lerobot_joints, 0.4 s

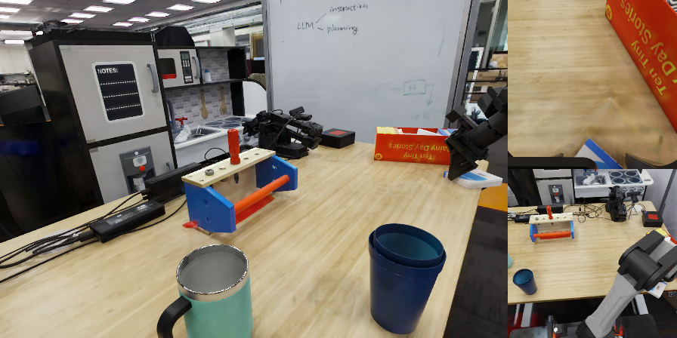R joints -59 123 67 -7 -32 -48, 272 -337 18, 65 -5 -76, -7 -100 1, 71. Camera 238 587 342, 61 -71 -36, -77 -64 -5
{"j1.pos": -59.4, "j2.pos": 123.4, "j3.pos": 67.1, "j4.pos": -7.5, "j5.pos": -31.9, "j6.pos": -47.8, "grip.pos": 96}

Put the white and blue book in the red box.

{"j1.pos": -62.1, "j2.pos": 116.9, "j3.pos": 68.8, "j4.pos": -11.7, "j5.pos": -35.2, "j6.pos": -43.0, "grip.pos": 95}
